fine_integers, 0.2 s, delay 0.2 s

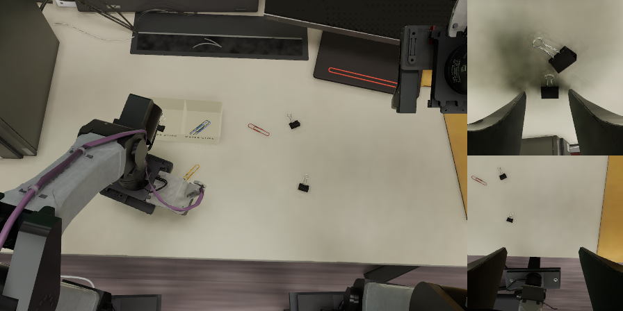R 273 -271 318, 50 -1 -86, 0 -100 1, 87. L 254 194 16, 3 0 -100, -93 38 -3, 49. Camera 2 11 818, 35 -3 -93, -2 -100 3
27300,-27065,31752,30202,-20,8169,8690,25354,19411,1587,-17404,25847,-292,4920

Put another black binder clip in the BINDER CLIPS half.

27326,-27065,31781,30208,7,8167,8695,25232,20283,126,-17667,26117,179,4976
